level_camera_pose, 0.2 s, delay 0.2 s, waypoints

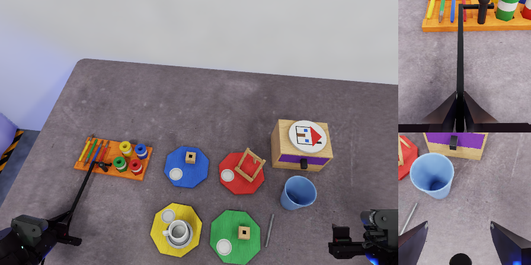R 324 583 103, -1 82 58, 100 0 2, 69. L -378 743 168, 18 58 79, 98 -1 -21, 8. Camera 782, -1 86 51, 100 1 0
R581646276499582558600500502069 L405686292518558579598499479008

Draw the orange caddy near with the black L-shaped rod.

R581646276499582558600500502070 L406684293516559579598500480000
